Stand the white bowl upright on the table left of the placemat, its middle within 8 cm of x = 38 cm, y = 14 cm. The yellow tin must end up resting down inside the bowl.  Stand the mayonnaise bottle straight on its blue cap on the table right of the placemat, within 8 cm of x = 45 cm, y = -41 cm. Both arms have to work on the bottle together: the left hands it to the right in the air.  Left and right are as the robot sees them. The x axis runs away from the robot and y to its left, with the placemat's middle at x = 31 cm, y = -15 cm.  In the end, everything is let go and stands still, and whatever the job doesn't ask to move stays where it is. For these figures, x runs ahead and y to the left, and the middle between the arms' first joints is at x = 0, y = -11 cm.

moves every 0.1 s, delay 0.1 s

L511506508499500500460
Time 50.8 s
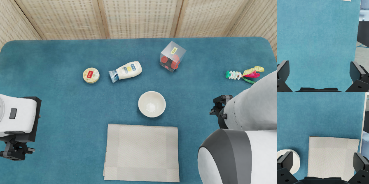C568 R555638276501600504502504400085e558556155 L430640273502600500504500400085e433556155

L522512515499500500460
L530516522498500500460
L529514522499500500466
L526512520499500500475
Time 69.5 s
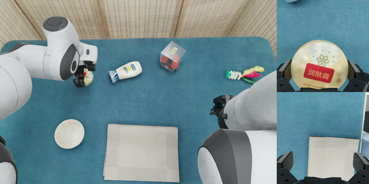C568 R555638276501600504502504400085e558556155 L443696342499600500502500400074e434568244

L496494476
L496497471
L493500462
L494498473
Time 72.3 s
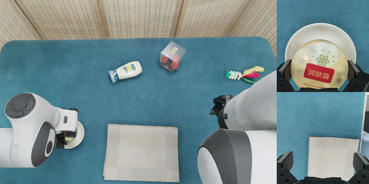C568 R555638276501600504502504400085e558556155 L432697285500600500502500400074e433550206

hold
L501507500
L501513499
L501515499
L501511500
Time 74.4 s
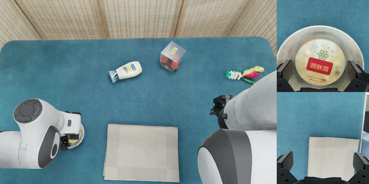C568 R555638276501600504502504400085e558556155 L433706284500600500502500400077e432552215

L500487500
L501474501500499500500
L509471511499498500500
L517479520499497500500
L520490524
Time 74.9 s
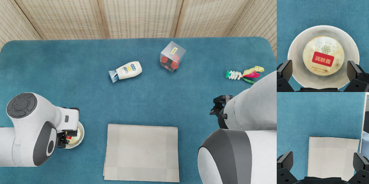C568 R555638276501600504502504400085e558556155 L433697286500600501503501400077e433550207

L519496525499498500500
L518498526
L522502530500498501500
L523502531500498501508
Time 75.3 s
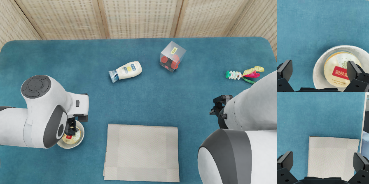C568 R555638276501600504502504400085e558556155 L442695298500600501506501400077e434552214

L521501529499498500508
L520500529499498500505
L521501530499497500500
L522502529
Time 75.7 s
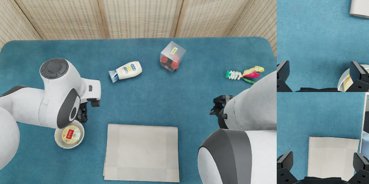C568 R555638276501600504502504400085e558556155 L450695310500600500510500400085e436555224

L522501529499498501500
L521501530500498501500
L521501530500498501500
L521501530500497500500
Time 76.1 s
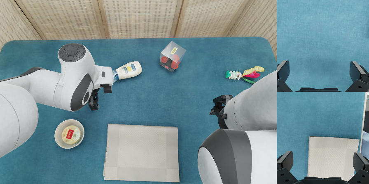C568 R555638276501600504502504400085e558556155 L459695322500600501513501401085e438560232

L520501530499497500500
L521500530499497500500
L521501529499497501500
L521501530500497501500
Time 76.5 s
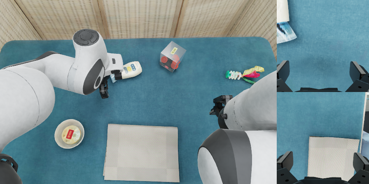C568 R555638276501600504502504400085e558556155 L467695333500600500516500401085e440565240

L521501530500497501500
L521501530499496501500
L519502529499495501500
L517502526500496501500
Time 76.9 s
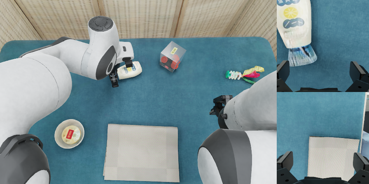C568 R555638276501600504502504400085e558556155 L475696345500600500521500402085e444573247

L514502521500496500500
L511502515499496501500
L509501512
L507504509500497501500
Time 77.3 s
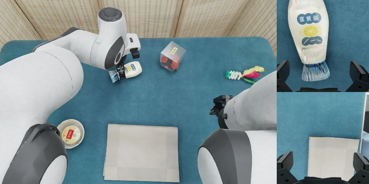C568 R555638276501600504502504400085e558556155 L482697355500600500527500404085e447580253

L504506507500495500500
L502507506500496500500
L504505506500497500500
L505504505500496500500
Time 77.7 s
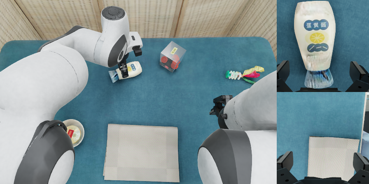C568 R555638276501600504502504400085e558556155 L483699357500600500532500405085e449584255

L505505504500496500500
L503505504500497501500
L502503503
hold
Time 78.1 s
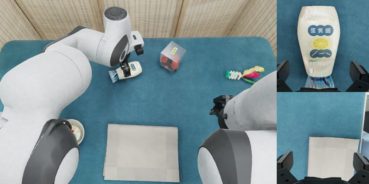C568 R555638276501600504502504400085e558556155 L485701359500600500536500407085e450586257

hold
hold
hold
hold
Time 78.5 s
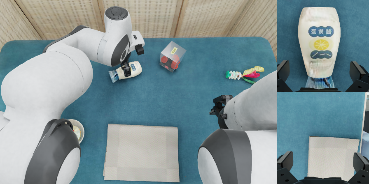C568 R555638276501600504502504400085e558556155 L485701359500600500537500407085e450586257

hold
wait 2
L500511501500499500500
L500520501500498500500
L501523502
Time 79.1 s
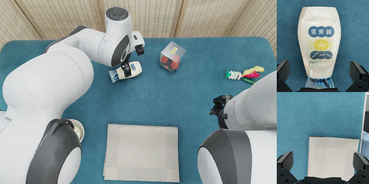C568 R555638276501600504502504400085e558556155 L485703359499600500538500407085e451587258

L501517502
L501510501
L500510500
L500510500
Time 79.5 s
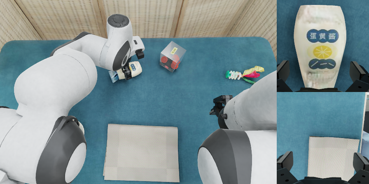C568 R555638276501600504502504400085e558556155 L485710359499600500538500408085e451591260

L500508501
L500506501
L501505501
L500506500500500499460
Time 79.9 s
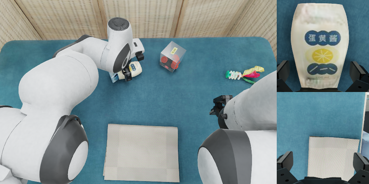C568 R555638276501600504502504400085e558556155 L485713359499600500538500408085e452593261

L500505501500500499460
L500504500500500499460
L501502500500500500460
L501499500500500500460
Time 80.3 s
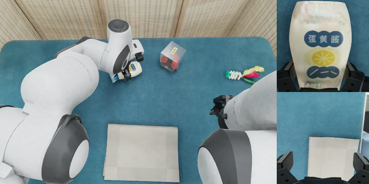C568 R555638276501600504502504400085e558556155 L485715359499600500538500408061e452594261

L501499500500500500460
L501500500500500499460
L500500500500500499460
R493501506502493503500 L500487500
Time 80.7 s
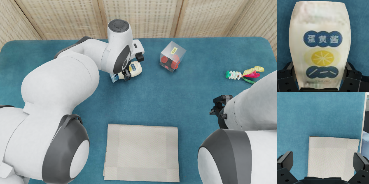C568 R555638276501600504502504400085e558556155 L485715359499600500538500408058e452594261

R487502513505487505500 L501475500500500498490
R485504515505487506500 L501462498501501496490
R488505513504489505500 L501460495501502494490
R489503512504489505500 L501465493501502494490
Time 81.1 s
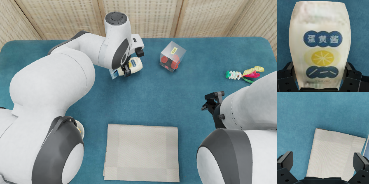C568 R551638280495600509516509402085e561556156 L485707360501600500538500408058e451590259

R488502512504489505500 L504471485501502494490
R488503511504489505500 L508474477501502494490
R488503512504490505500 L508476472501502494490
R489503512504490505500 L507479471502502494490
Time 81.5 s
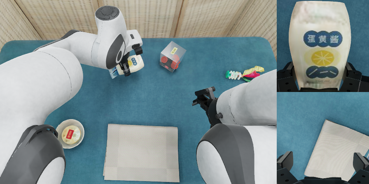C568 R545639285485598513532517407085e565555159 L487693353510599502535498406058e447578251

R488503512504489505500 L508483469502502494490
R488503512504489505500 L509486466501502494490
R488502512504490505500 L509485467501502494490
R488502512504489505500 L509483468502503493490
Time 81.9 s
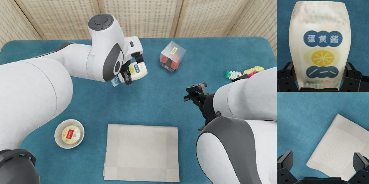C568 R541640289477596516545525414085e568554163 L491686341517598503532497405058e444568242

R489502512504489505500 L509485468502503493490
R488503513504489505500 L509487467502502493490
R487503514504488505500 L508486468502502492490
R488502512503490504500 L506488474502502493490
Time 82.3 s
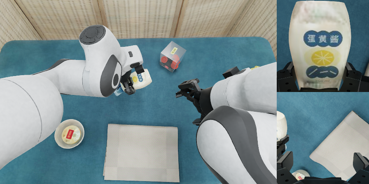C568 R536641293468593517557533425085e571552168 L495681328526596504528496404058e442560232

R488503513504489505500 L506487473502503493490
R486503514506486506500 L509487472503503492490
R484504514506484508500 L510486469503503490490
R485505514505484507500 L506487471503503490490
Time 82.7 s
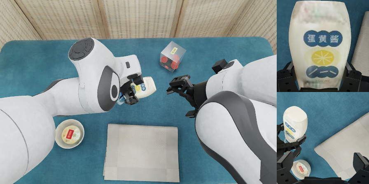C568 R530642298458589516567542439085e573551175 L499676317537593506524496403058e441555223

R488503511505484507500 L504489478502503491490
R490503508506484507500 L505491482502503491490
R495502505504491505500 L503494489502502494490
R496502504503491504500 L502496492502502494490
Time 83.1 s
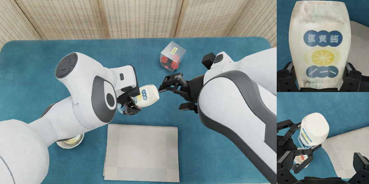C568 R525644301447584512574553458085e574550184 L501672309548587506519497402058e441552214

R494502503505486505500 L501495493502503493490
R493503505505484507500 L503494490502503491490
R495505505506484507500 L502494490503503491490
R496502503503491504500 L501497494502502494490
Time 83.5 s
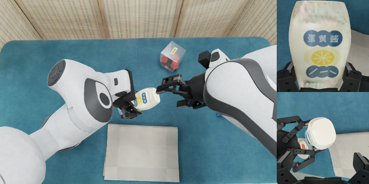C568 R523645302439579506576561478085e575550188 L503671305557582507515497401058e441551211

R496502503502492504500 L500497496501502494490
R496502501504489504500 L501496495502502494490
R496503502503490505500 L501496495502502494490
R497504503504490504500 L501497493502502494490
